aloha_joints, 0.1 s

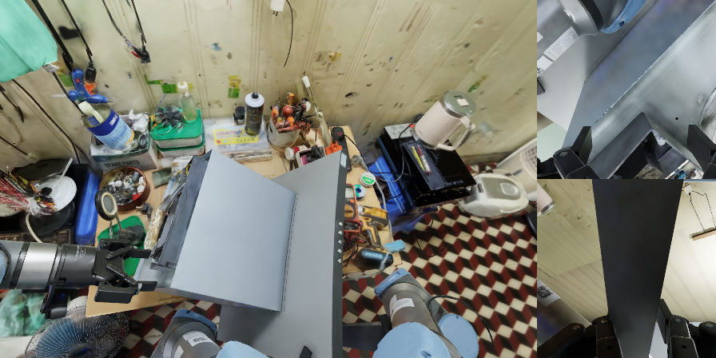R joints 30 -126 -85 -173 66 46, 47 20 320, 77 -53 36, 27 78 56, 38. L joints -35 -69 -108 -145 66 -55, 263 331 356, -6 -82 -57, 84 26 -47, 87. Camera 122 165 979, 46 -16 -87, -17 -98 9
[-0.609, -1.197, -1.883, -2.530, 1.147, -0.952, 1.00, 0.517, -2.194, -1.476, -3.022, 1.154, 0.799, 0.43]

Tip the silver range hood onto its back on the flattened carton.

[-0.611, -1.172, -1.907, -2.532, 1.130, -0.961, 1.00, 0.523, -2.191, -1.483, -3.024, 1.148, 0.796, 0.00]
